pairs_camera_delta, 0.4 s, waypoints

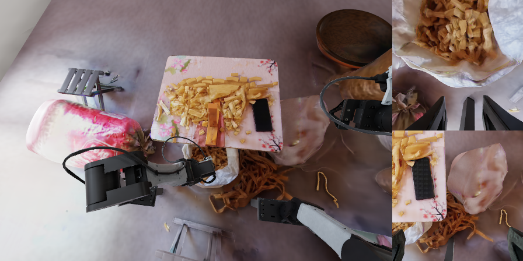R 404 -40 423, 11 -17 98, 99 9 -10, 98. L -11 187 779, 11 14 98, 42 89 -17, 37. Camera 731, -5 -33 -94

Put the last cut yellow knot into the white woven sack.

R: position x=+0 y=+0 z=+0 | L: position x=-52 y=-26 z=-84 rotation rx=-6.3 ry=-9.5 rz=-21.6 grip=+1
